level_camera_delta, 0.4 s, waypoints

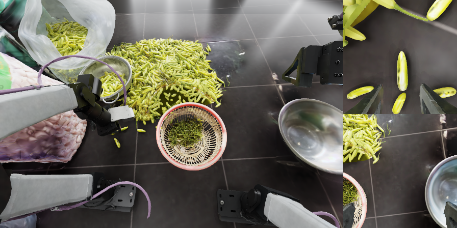R 290 245 203, 2 88 48, 100 1 -7, 90. L -238 521 199, 12 99 3, 40 -2 -92, 36. Camera 562, -3 90 44, 100 4 0

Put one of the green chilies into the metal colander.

L506524500502499501499
